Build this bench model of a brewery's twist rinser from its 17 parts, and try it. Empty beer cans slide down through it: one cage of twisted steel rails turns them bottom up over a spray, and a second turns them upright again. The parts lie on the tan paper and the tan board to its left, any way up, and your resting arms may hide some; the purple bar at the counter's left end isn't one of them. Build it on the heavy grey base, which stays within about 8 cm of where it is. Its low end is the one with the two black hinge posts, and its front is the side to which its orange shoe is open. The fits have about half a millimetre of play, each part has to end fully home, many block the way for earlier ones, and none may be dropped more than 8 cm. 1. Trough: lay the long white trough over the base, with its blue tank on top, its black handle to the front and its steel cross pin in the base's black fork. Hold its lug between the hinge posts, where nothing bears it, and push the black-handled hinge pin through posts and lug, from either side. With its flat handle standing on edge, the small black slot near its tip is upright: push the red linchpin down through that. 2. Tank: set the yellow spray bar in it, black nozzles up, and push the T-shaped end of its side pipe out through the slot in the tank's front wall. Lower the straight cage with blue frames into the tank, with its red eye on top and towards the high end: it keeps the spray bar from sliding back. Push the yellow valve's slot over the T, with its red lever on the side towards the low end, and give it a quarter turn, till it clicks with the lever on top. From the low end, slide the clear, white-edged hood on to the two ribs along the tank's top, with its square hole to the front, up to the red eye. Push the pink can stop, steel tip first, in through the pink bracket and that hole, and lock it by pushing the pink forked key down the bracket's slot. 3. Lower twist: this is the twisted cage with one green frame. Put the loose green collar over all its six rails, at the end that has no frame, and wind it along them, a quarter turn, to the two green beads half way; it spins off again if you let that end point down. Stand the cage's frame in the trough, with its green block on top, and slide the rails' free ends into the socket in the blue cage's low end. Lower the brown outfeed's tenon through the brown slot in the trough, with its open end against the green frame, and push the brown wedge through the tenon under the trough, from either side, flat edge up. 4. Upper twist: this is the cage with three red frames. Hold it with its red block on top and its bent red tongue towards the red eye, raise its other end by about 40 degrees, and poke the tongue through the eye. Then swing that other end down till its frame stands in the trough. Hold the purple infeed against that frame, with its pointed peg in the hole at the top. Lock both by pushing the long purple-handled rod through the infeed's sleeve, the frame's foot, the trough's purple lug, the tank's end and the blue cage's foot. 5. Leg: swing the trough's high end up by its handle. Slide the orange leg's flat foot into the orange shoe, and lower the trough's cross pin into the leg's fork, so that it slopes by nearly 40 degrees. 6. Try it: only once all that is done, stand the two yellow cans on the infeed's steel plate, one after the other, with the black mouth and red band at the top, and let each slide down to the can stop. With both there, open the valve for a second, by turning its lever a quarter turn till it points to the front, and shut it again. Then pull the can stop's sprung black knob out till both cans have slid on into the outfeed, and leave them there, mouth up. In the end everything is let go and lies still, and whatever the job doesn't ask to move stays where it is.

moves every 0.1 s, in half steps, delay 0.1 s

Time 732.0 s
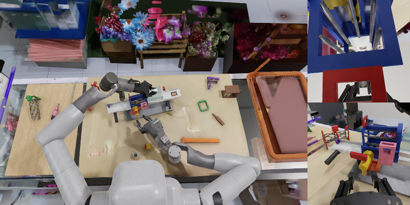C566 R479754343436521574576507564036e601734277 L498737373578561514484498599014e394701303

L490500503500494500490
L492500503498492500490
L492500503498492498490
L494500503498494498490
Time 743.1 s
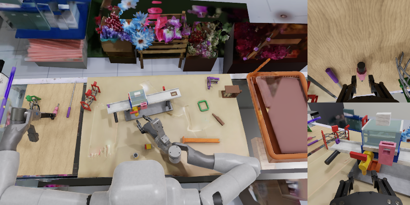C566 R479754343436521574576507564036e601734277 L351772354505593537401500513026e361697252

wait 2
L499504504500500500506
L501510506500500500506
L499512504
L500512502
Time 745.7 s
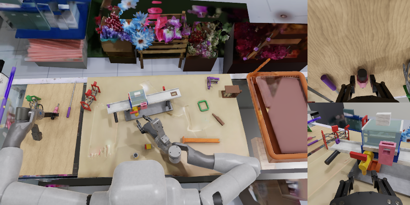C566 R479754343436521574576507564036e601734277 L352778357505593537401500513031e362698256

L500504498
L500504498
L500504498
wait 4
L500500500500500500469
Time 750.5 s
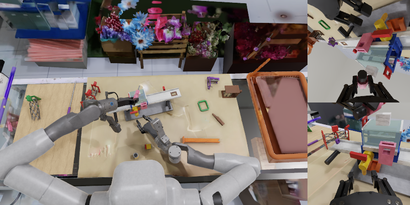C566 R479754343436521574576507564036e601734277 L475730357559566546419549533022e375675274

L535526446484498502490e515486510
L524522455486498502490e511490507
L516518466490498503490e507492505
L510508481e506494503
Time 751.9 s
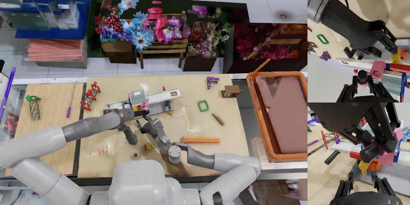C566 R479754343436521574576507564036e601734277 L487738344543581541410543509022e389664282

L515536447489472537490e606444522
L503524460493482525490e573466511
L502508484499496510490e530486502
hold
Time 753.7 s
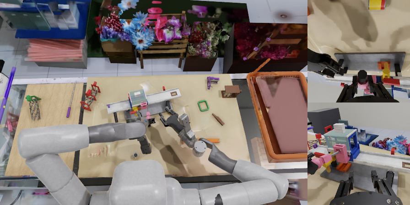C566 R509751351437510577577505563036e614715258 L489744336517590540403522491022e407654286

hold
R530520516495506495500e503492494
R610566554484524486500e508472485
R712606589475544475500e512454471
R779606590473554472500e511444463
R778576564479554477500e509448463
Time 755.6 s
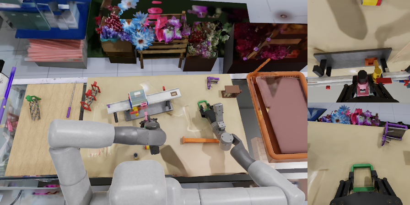C566 R571774369478538590597499525036e617704250 L487750338488586549403500476022e427654293

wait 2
L499500508
L496502516
L494502519
L494502519e509490491
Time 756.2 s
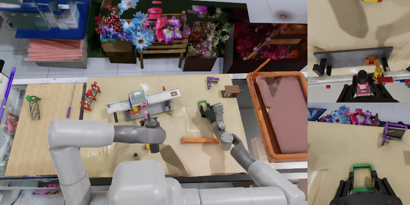C566 R571774369478538590597499525036e617704250 L487750340488586549403500476022e426654293

L494500519e509488489
L491496523
L493498521
L494500519
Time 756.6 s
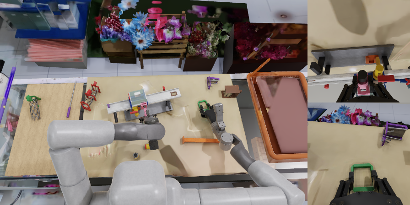C566 R571774369478538590597499525036e617704250 L486750344488587549403500476022e427653292

L494500513
L495500509
L497500510e507494495
L497502510e509494495
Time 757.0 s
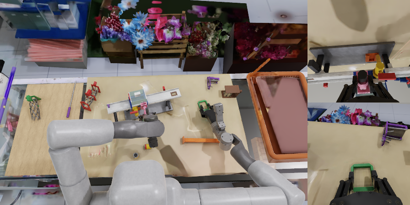C566 R571774369478538590597499525036e617704250 L486750346488587548403500476022e427654292

L494498513
L494498513
L494500515
L496500518
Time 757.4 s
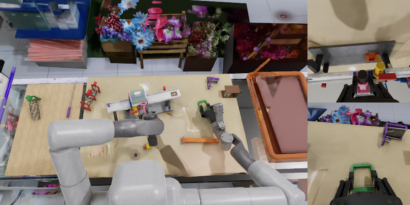C566 R571774369478538590597499525036e617704250 L485750347488587548403500476022e427653292

L495498520
L500500500500500500490
L500500500
hold
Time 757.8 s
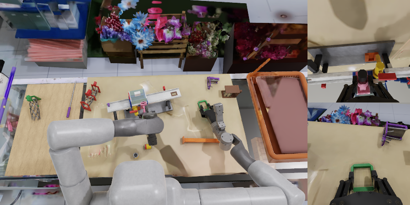C566 R571774369478538590597499525036e617704250 L485750348488587548403499476022e427653292

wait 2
L500500500496500498490
L500498500492502497490
L500498498494500497490
L503500494
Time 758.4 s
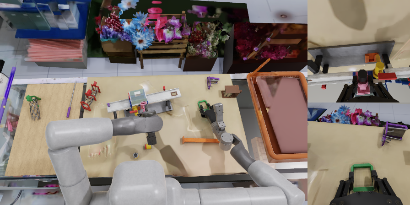C566 R571774369478538590597499525036e617704250 L485750348489588545403499477022e426653292

L503500492
L503500492
L501500492
L501500496
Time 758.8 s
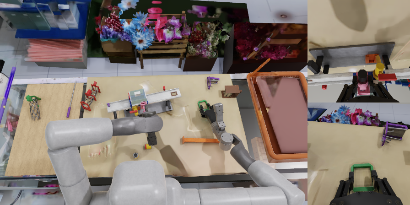C566 R571774369478538590597499525036e617704250 L485750347489589545403500477022e426653292

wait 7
L500500502
L499500504
L499500504
L497502506
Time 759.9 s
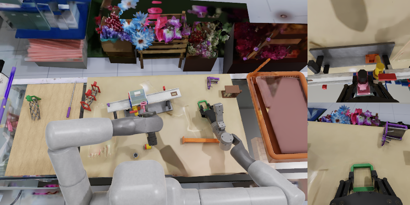C566 R571774369478538590597499525036e617704250 L485750347489589545403500477022e426653292

L497502506
L497502506
L497502508
L497502508
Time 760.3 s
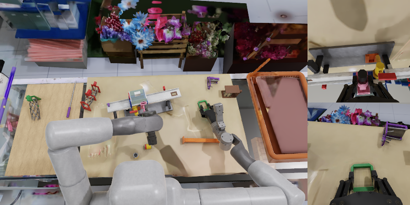C566 R571774369478538590597499525036e617704250 L485750348489589545403500477022e426653292

L499502508
L499500510
L499502510
L499502506
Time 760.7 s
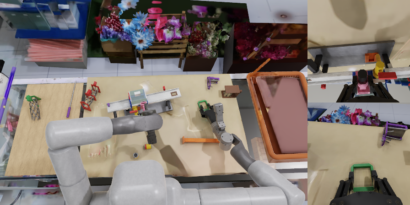C566 R571774369478538590597499525036e617704250 L485750349489589545403499477022e426654292

L499502506
L499502506
L499502504
hold
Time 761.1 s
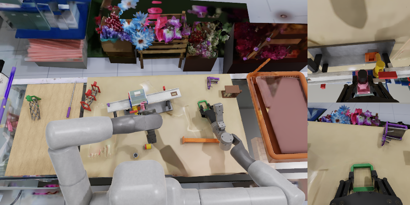C566 R571774369478538590597499525036e617704250 L484750350489589545403499477022e426654292

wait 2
L499502506
L499502508
L499500510
L499500508
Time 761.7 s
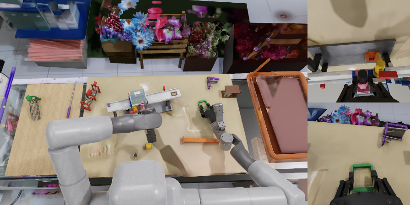C566 R571774369478538590597499525036e617704250 L484750351489589545403499477022e426654293

L499500508
L499500508
L499500508
L499502504
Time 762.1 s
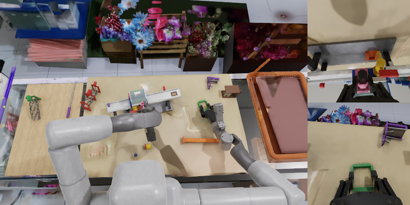C566 R571774369478538590597499525036e617704250 L484750352489589545403499477022e426654293

L499502504
L499500506
L499500506
L499500506
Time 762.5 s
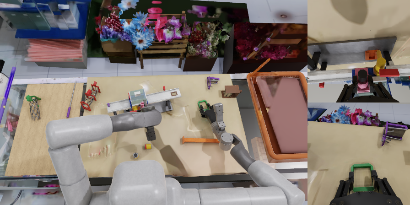C566 R571774369478538590597499525036e617704250 L484750353489589545403500477022e426655293

L499502506
L499502506
L499500506
L499500506
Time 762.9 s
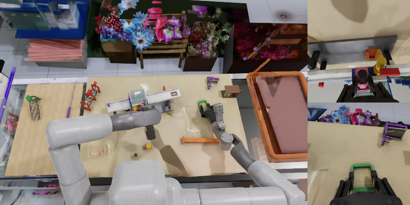C566 R571774369478538590597499525036e617704250 L483750354489589545403500477022e426655293

L499500506
L499500504
L501500504
L501500504
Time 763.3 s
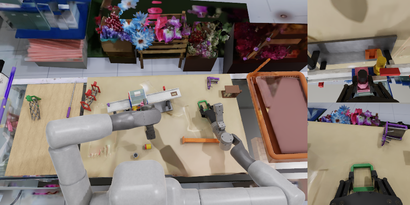C566 R571774369478538590597499525036e617704250 L483750354489589544403499477022e425655293

L499502504
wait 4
L501500504500500498530
L501500504500500498530
L498502502500500500524
L498504498500500502506
L498504498
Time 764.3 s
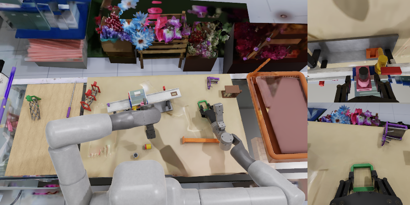C566 R571774369478538590597499525036e617704250 L484750355490589545403500477050e425655293

L498502498
L496502499
L500476486
L504448470
L512430467
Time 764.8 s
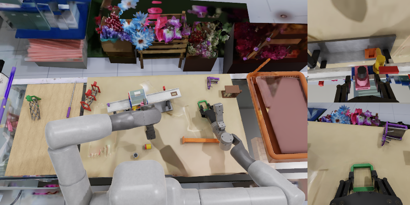C566 R571774369478538590597499525036e617704250 L483747353489589544403499476050e425654292

L510430467
L506460481e504474468
L503486494e508484481
L496500499
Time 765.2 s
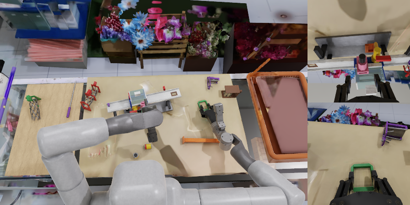C566 R571774369478538590597499525036e617704250 L486737348490589545403500477050e424649286

hold
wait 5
L498500500496500498500e494504503
L498504498487496488500e477512509
L496508499477492475500e453524518
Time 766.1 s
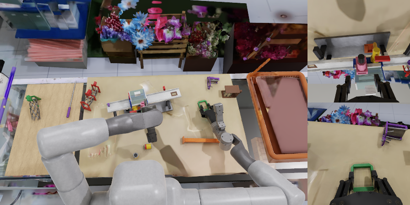C566 R571774369478538590597499525036e617704250 L485737347490590542403501477050e423649286

L496510499466488463500e430540523
L492508503460484453500e412554525
L487502510455482442500e398570521
L473492521454478432500e388584512
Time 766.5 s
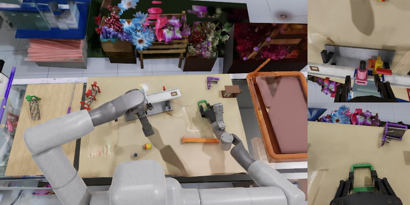C566 R571774369478538590597499525036e617704250 L484738347515597518408521466050e408658290

L455484535457472424500e383596497
L429478549462468419500e384604479
L397478562468464417500e390608462
L360480571476456420500e400606443
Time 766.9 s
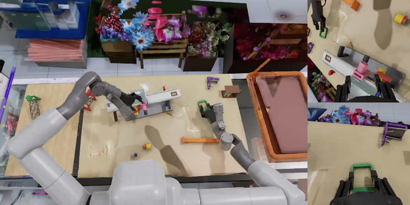C566 R571774369478538590597499525036e617704250 L474733353565576499439552440050e385676287

L328488571485450426500e411598426
L299496559494446433500e424588414
L281506541499446443500e439574408
L280514520504446454500e455558410
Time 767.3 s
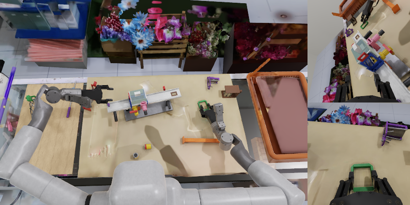C566 R571774369478538590597499525036e617704250 L439729366592532522495565424050e368695273

L292518502506450467500e468542415
L320518487505458476500e479530429
L365516481504468484500e487520446
L419510484503482492500e494510467
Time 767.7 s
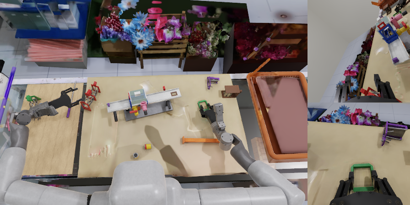C566 R571774369478538590597499525036e617704250 L400731366585509552535565432050e362703257

L469506494502492498500e498504488
L492502499
hold
hold
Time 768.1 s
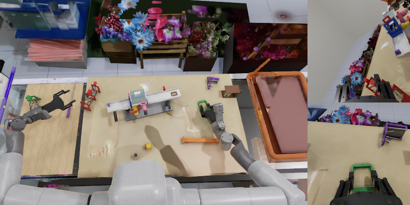C566 R571774369478538590597499525036e617704250 L393732365582506557540565436050e361704253

hold
L488502502497494494500e499502496
L456508513490478481500e498508484
L407526518480456465500e496512465
L353548516472436454500e494512449
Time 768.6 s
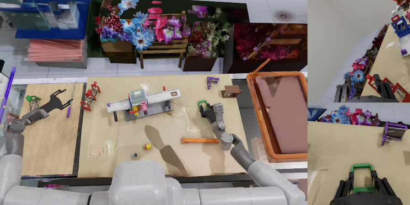C566 R571774369478538590597499525036e617704250 L386732367575501567554557438050e360705250

L303576497464422451500e496506437
L269604463460412453500e499494431
L252624422457406458500e501480430
L261628381454410466500e504468436
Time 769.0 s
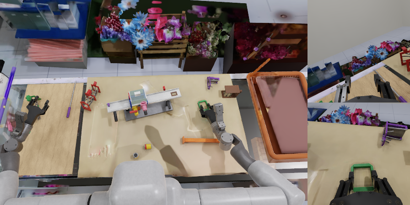C566 R571774369478538590597499525036e617704250 L342748365523503597596517477050e360705238

L289616354455418474500e507460446
L330592349460430483500e509458459
L381564374469450488500e507464473
L434536419481472494500e506476487
